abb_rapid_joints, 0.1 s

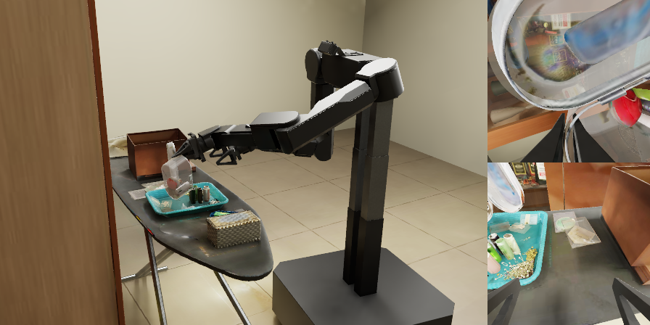R joints 3 5 -2 -104 -6 -1 32, 449 -239 107, 93 -2 -36, -3 -100 -2, 99. L joints 68 -5 -89 61 -7 -4 -59, 660 -21 210, 95 5 -32, -32 11 -94, 8. Camera 1033 1686 823, -32 -88 -34, -94 34 0
T_ROB_R: MoveAbsJ [3.3,4.6,-2.2,-104.1,-5.6,-0.9,31.8], vmax, fine, tool0;
T_ROB_R: g_MoveTo 99.1;
T_ROB_L: MoveAbsJ [67.7,-5.1,-89.1,60.8,-6.6,-4.0,-58.8], vmax, fine, tool0;
T_ROB_L: g_MoveTo 7.9;

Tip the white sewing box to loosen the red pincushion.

T_ROB_L: MoveAbsJ [65.9,-2.8,-91.9,57.7,-11.9,0.4,-60.2], vmax, fine, tool0;
T_ROB_L: g_MoveTo 0.0;
